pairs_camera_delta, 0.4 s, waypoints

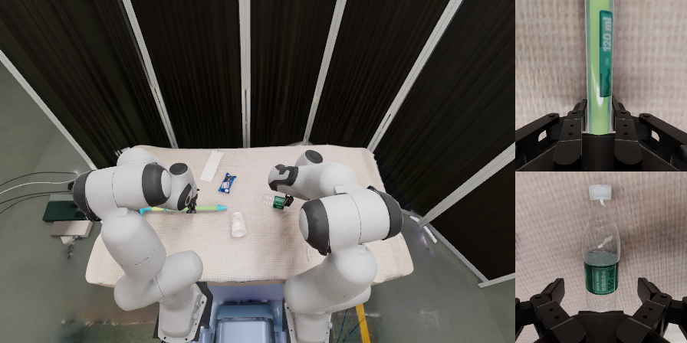R 132 113 1236, -21 51 83, -23 80 -55, 85. L -307 175 1294, -2 57 82, -3 -82 57, 25. Camera 1191, 2 -57 -82

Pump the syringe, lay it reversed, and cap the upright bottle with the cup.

L: position x=+0 y=-1 z=+3 rotation rx=+0.3 ry=+0.0 rz=+0.0 grip=-20
